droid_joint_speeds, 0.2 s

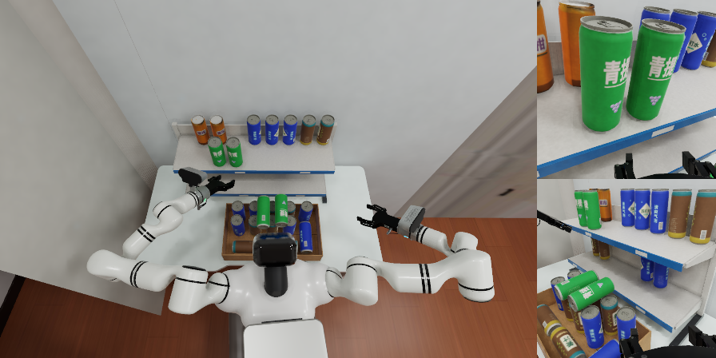R joints -26 21 -125 -86 20 -69 49, 270 -364 328, 61 61 -50, 71 -71 0, 62. L joints -18 -57 103 117 110 39 -203, 445 179 325, 68 -47 -55, -47 -87 16, 61. Camera -150 29 1319, 51 -2 -86, -5 -100 0

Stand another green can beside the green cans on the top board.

[0.00, 0.00, 0.00, 0.00, 0.00, 0.00, 0.00, 0.00, -0.89, -0.05, 0.24, -0.22, -0.22, 0.89, -0.61, 0.00]
